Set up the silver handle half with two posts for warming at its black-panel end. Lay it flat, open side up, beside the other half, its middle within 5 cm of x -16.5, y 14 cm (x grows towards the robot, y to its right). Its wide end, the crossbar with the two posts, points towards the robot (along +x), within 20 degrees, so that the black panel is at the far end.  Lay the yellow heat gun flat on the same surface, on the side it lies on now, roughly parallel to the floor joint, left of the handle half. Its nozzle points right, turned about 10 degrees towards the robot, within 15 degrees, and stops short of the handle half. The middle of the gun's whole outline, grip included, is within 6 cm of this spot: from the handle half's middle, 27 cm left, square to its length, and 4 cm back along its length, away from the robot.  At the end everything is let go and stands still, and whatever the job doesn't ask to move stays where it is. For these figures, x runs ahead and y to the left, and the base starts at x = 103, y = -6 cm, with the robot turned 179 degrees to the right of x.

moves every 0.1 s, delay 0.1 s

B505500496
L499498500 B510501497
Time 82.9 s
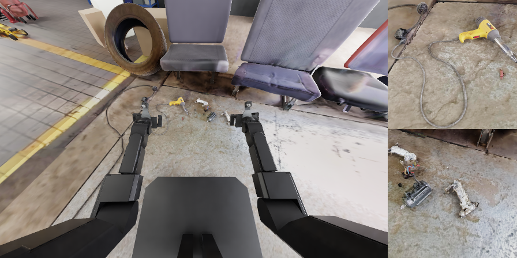C560 R568630350508553585599487499100e575608233 L435630350491552585599515501099e429607233

L499498501 B515501497
B519501496
B520502496
B521502497
B521502497
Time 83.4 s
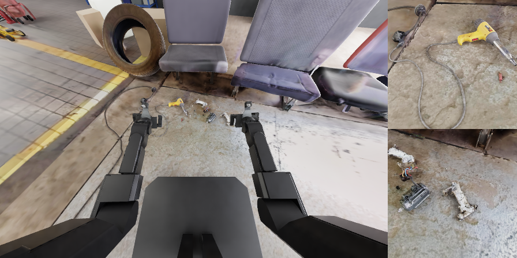C560 R568630350508553585599487499100e575608233 L435630350491552585599515501099e429607232

B521503497
B521503497
B520503496
B520503496
B520503496
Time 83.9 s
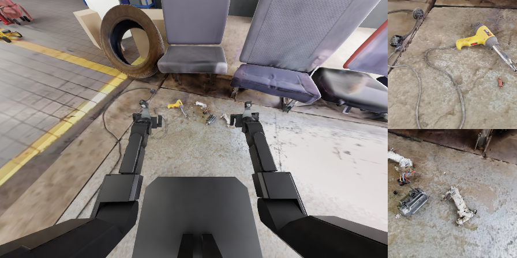C560 R568630350508553585599487499100e575608233 L435630350491552585599515501099e429607232

B520503497
B521503497
B521502497
B521502497
B521502496
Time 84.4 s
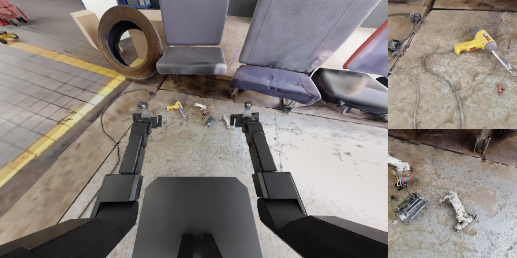C560 R568630350508553585599487499100e575608233 L435630350491552585599515501099e429607232

B520503496
B520503497
B520503497
B520503497
B521503496
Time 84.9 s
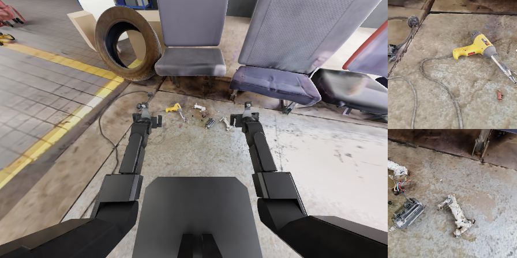C560 R568630350508553585599487499100e575608233 L435630350491552585599515501099e429607232

B521503496
B521503496
B521502497
B520502497
B520502497
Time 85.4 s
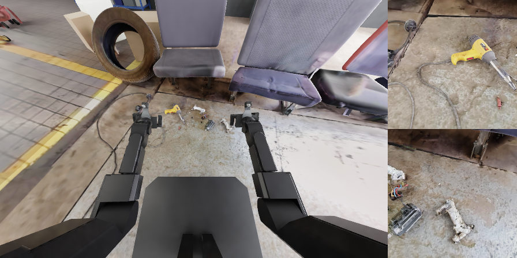C560 R568630350508553585599487499100e575608233 L435630350491552585599515501099e429607232

B520503497
B520503497
B521503496
B521503496
B521503496
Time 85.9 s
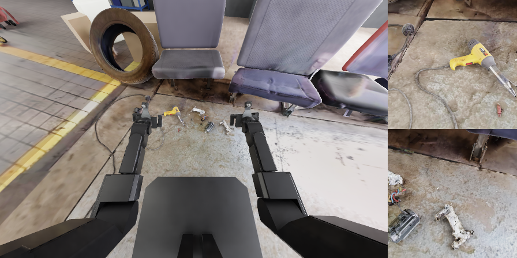C560 R568630350508553585599487499100e575608233 L435630350491552585599515501099e429607232

B521503497
B520503497
B520503497
B520502497
B520502496
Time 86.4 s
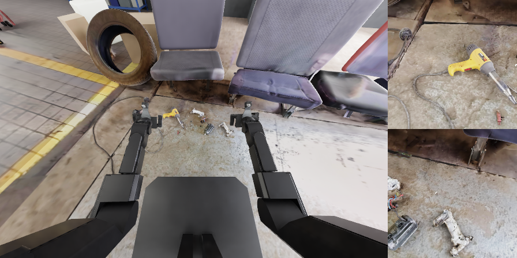C560 R568630350508553585599487499100e575608233 L435630350491552585599515501099e429607232

B520502496
B521503497
B521503497
B521503497
B521503497
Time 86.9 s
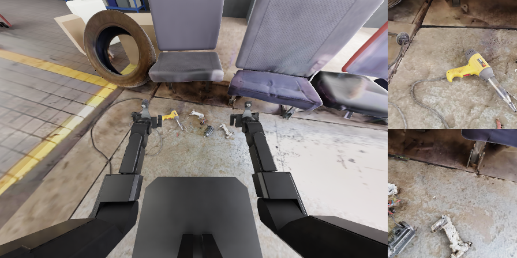C560 R568630350508553585599487499100e575608233 L435630350491552585599515501099e429607232

B520503496
B520503496
B520502496
B520502497
B520502497
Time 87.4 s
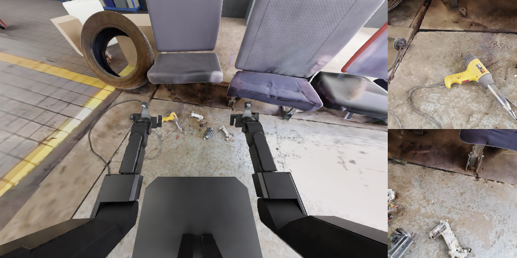C560 R568630350508553585599487499100e575608233 L435630350491552585599515501099e429607232

B521502497
B521502497
B521502497
B521502496
B520502496
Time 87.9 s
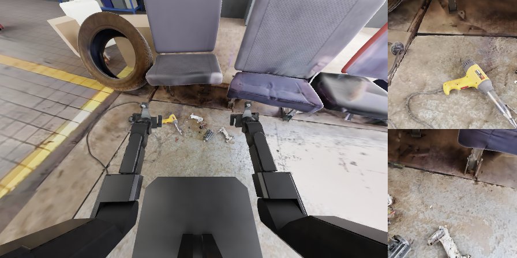C560 R568630350508553585599487499100e575608233 L435630350491552585599515501099e429607232

B520502496
B520502497
B520502497
B521502497
B521502497
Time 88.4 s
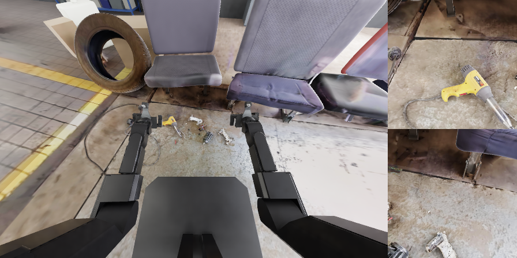C560 R568630350508553585599487499100e575608233 L435630350491552585599515501099e429607232

B521502497
B521502496
B520502496
B520502497
B520502497
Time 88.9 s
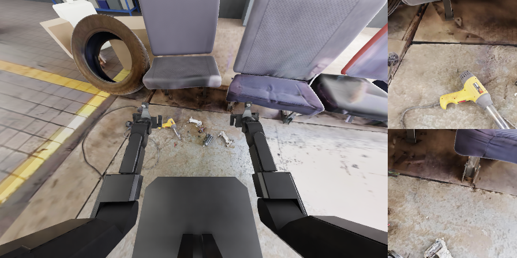C560 R568630350508553585599487499100e575608233 L435630350491552585599515501099e429607232

B520502497
B521502497
B521502496
B521501496
B521501496
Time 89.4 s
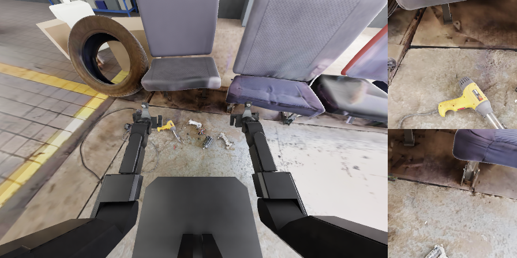C560 R568630350508553585599487499100e575608233 L435630350491552585599515501099e429607232

B520501497
B520501497
B520501497
B520501497
B521501496
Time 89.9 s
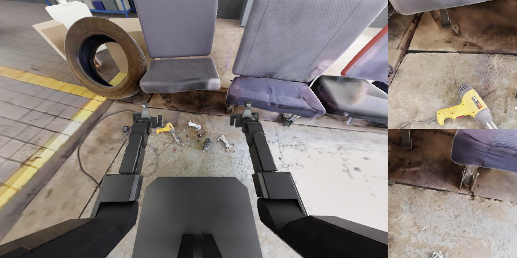C560 R568630350508553585599487499100e575608233 L435630350491552585599515501099e429607232

B521500496
B521500497
B521500497
B521501497
B521501496
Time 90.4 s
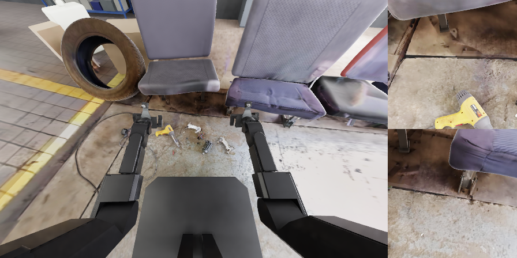C560 R568630350508553585599487499100e575608232 L435630350491552585599515501099e429607232

B516500497
B511500499
B506499499
hold
hold
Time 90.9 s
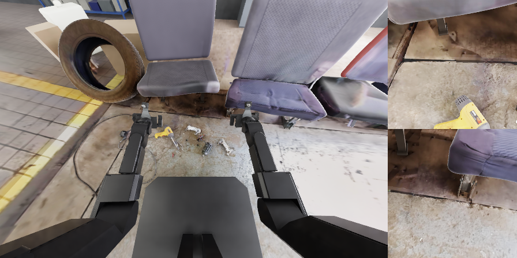C560 R568630350508553585599487499100e576607233 L435630350491552585599515501099e429607232

hold
R501510499498498500500 L500501499
R502520498495496500500
R506535496492494499500 L500503499499501500500
R509543495490493498500 L500505498
R508535496491495498500 L498505498499501500500
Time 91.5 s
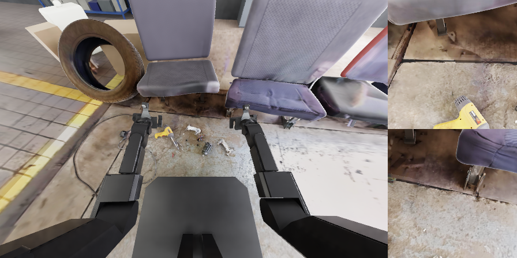C560 R568638349502558582599487507100e578607233 L436630350492552585599515500099e429607232

R506532498492494499500 L497507497499502501500
R504535499492492500500 L496509497
R509542497491493498500 L494511496497501501500
R508530497493497498500 L496510496497501500500
R506530495492496499494 L496510496498502500500
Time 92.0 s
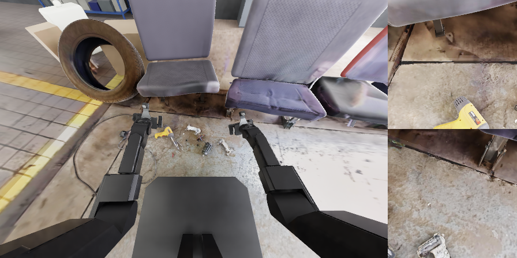C560 R570654348493568573597487520100e584604238 L436631350494552585599515498099e428607232

R504533497492493499494 L496512495498503501500
R510540497491493498500 L494515494497502501500
R511529496493496498500 L495513494497502501500
R509531494492496499500 L497515493496503501500
R506535495491493499500 L497517493496503501500
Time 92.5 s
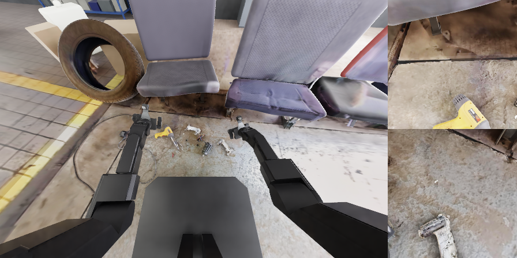C560 R570669346484575564594491533093e587601247 L435633350497553585599516493099e425606232

R511538496490494497500 L496519492496503501500
R513537495491495497500 L497523491496505501500
R512539491490494498500 L495526489495506502500
R511534490491496498500 L493531487493506502500
R510527492492498498500 L493532486493507501500
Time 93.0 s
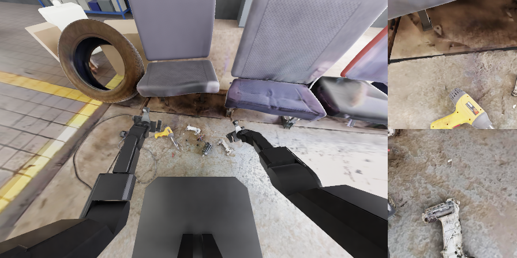C560 R572684346479582553589494545093e587595260 L434640348504556583597517484099e421605232

R505520492494498499500 L494534486493507502500
R500516493495499499500 L492534486494507502500
R496512494496498499500 L493534487493508502500
R496510494497498500500 L491534487493508503500
R499508497498499500496 L491533488493508502500
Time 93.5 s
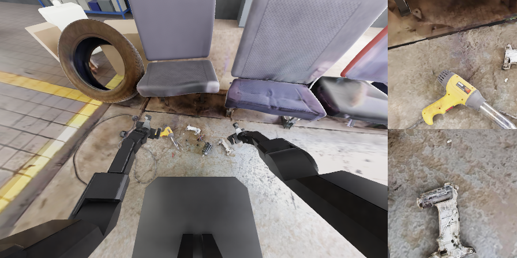C560 R574689344479585549588495547093e585590270 L434653343513562577594517470099e415603232

R500509496497499499500 L491531491493508502500
R499510495495499499500 L489528494495508503495
R498510496 L490520496497504503495
R500512495 L491523494496505503500
R500512496e495501511 L496519496497505501500
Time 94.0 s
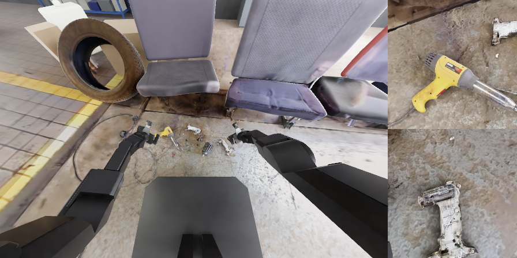C560 R574690344478586547587496549089e583587276 L433663339523567570589516456094e410599236

R498511496496499499500 L490522494495505503500
R497509498 L490516497497503503500
R498510498498498500500 L490521496496505503500
R498510498 L494518496497505502500
R500510500 L489522495497505504500
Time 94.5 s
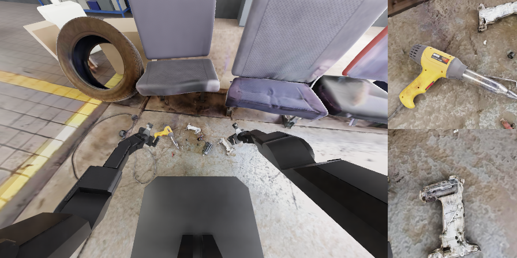C560 R574690343477587544587497550089e583585279 L432667337527571565585514449094e408598238

R501510499 L491519496498504503500
R501509499498498499500 L490523494496506503500
R501508499 L492518496497505502500
R502508501 L488521495496505503500
R502508499 L491517496497504502500
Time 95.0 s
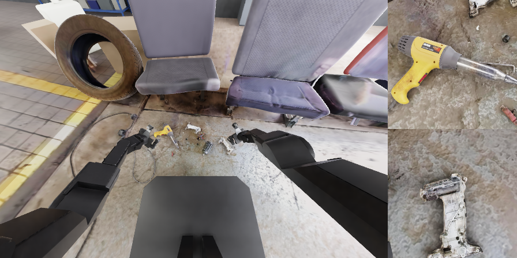C560 R574690344477587543586497552089e583585279 L431672335533573559579513440094e405596242

R502509498498499500500 L489522494496505503500
R501508499 L492517495497504503500
R503508502e503511498 L488522495496505504500
R502510500e502512497 L491519496497504502500
R501509502500499500500 L488523495496504503500
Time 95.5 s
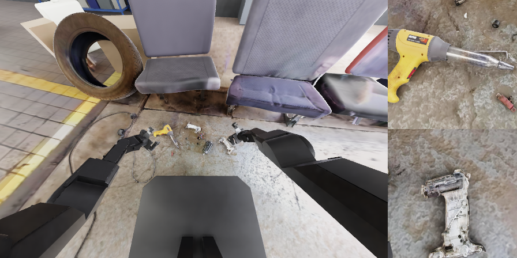C560 R574690343476588540585499553089e583584280 L430676334536576554574512434094e404594246

R501507502 L490518495497503502500
R502507502 L488522493496505504495
R503507502 L491516495498504503495
R503506503501499499500 L488520494496504503500
R503506503 L490516496497504502500
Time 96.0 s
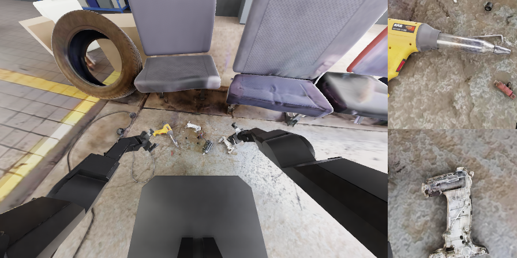C560 R573690343476589539584499554089e583584280 L430680331539579548568511427089e404592251

R503506503500499500500 L487520494496504503500
R503506502 L491515495498503502500
R505507502 L488520493496504503500
R504507502 L490516495497504503500
R504506503 L488518495496504503500
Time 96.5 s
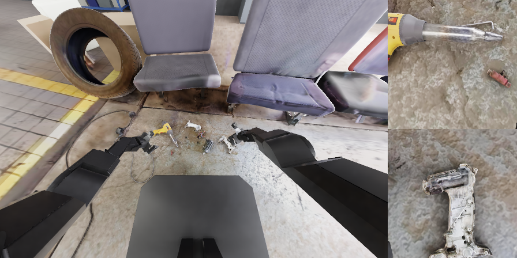C560 R573690342476589538584500555089e583584280 L428683329541581542562509422089e404590256

R503505503 L492515496498503502500
R504505503500499500500 L490519494496503503500
R503507500e506513493 L496515494497504502500
R505509502e507516491 L494517496497504502500
R504507506503501500500 L497516497498504501500
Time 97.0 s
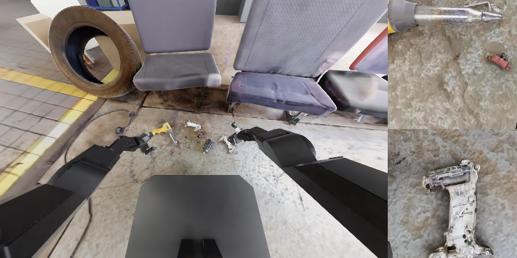C560 R573689343476590536583500556089e583584280 L426686328542583537557508418089e405588261

R503510499 L494519496496504502500
R501511498e497504507 L498517495497503502500
R502512495498500500500e498505506 L501517495496503502500e508507512
R500509499 L504514496498503500500
R497509502 L501517496497504501500
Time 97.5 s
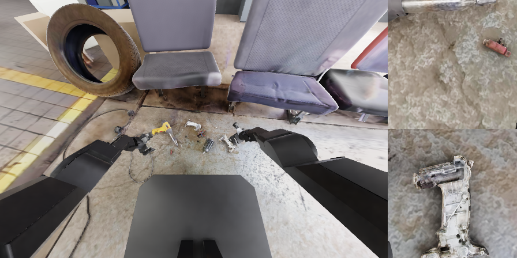C560 R576689342476590537583499555089e584583280 L423688326542585532552506415089e407586267

R498509500 L503514497498503500500
R498509500 L501515496497503502500
R498508500 L502512496498503501500
R498509500499499500500 L501514496497503501500
R498509500 L503511498498503500500
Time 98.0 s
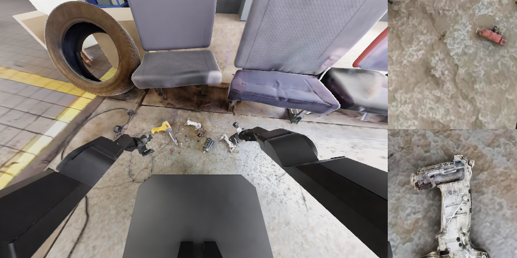C560 R575689342476590536583500555089e584583280 L422690324544586526547503412089e410584272

R498509502 L502512498498503501500
R499508502 L502512498
R499508502 L501512497498503501500
R498506503 L503510498498502501500e503508504
R498507503 L502509498498503501500
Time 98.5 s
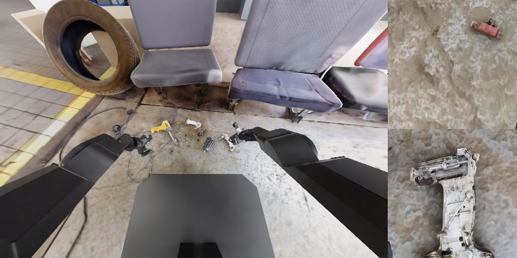C560 R575689342476590535583500556089e584583280 L421691322542588521540502409089e411583275

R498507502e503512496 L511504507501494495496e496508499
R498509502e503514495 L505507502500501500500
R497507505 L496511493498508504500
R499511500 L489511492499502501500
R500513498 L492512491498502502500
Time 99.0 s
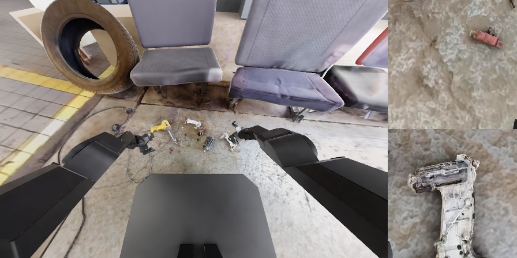C560 R574688343476590535582499557089e584583280 L425688325546586522541501409086e411583275

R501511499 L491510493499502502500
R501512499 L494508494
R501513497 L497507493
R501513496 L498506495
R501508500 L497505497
